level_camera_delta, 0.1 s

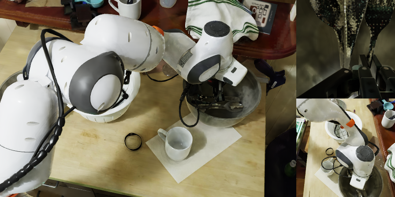R 241 970 642, 17 99 1, -7 0 100, 10. Camera 1025, 0 84 55, 100 0 0

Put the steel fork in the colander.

R499489500500500500490
